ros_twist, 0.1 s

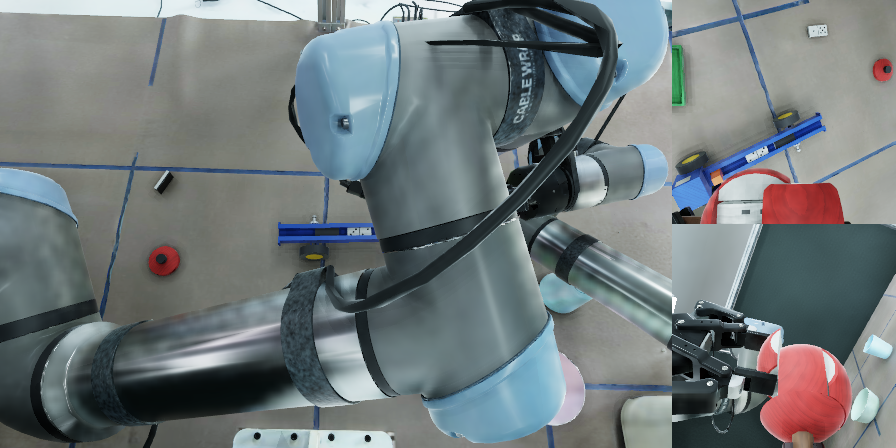R 416 -166 274, -26 96 9, 40 19 -90, 16. L 434 -86 332, 19 24 -95, 30 91 29, 52. Camera 195 -22 807, 35 0 -94, 2 -100 1

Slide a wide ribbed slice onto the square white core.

right_twist: {linear: {x: 0.000, y: 0.000, z: 0.000}, angular: {x: 0.00, y: 0.00, z: 0.00}}
right_gripper: {position: 0.000}
left_twist: {linear: {x: -0.001, y: -0.008, z: -0.003}, angular: {x: 0.00, y: 0.00, z: 0.00}}
left_gripper: {position: 0.011}
